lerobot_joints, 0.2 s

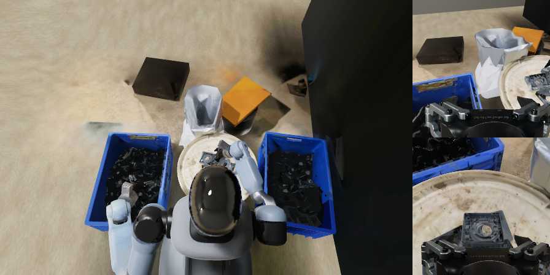R joints -41 79 7 83 -34 -41 -68, 494 -8 79, 19 50 -85, 91 -40 -3, 103. L joints 111 -78 -72 -136 -18 32 39, 303 331 275, 80 -21 -57, -26 -96 -1, 103. Camera -129 30 1471, 48 0 -87, 3 -100 2
{"right_j1.pos": -40.8, "right_j2.pos": 78.7, "right_j3.pos": 7.5, "right_j4.pos": 83.2, "right_j5.pos": -33.9, "right_j6.pos": -40.5, "right_j7.pos": -68.0, "right_grip.pos": 100, "left_j1.pos": 111.3, "left_j2.pos": -78.2, "left_j3.pos": -72.2, "left_j4.pos": -136.2, "left_j5.pos": -18.0, "left_j6.pos": 32.1, "left_j7.pos": 39.2, "left_grip.pos": 100}

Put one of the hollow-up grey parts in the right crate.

{"right_j1.pos": -39.9, "right_j2.pos": 79.4, "right_j3.pos": 6.8, "right_j4.pos": 81.7, "right_j5.pos": -34.1, "right_j6.pos": -39.8, "right_j7.pos": -67.9, "right_grip.pos": 100, "left_j1.pos": 111.3, "left_j2.pos": -78.2, "left_j3.pos": -72.2, "left_j4.pos": -136.2, "left_j5.pos": -18.0, "left_j6.pos": 32.1, "left_j7.pos": 39.2, "left_grip.pos": 100}
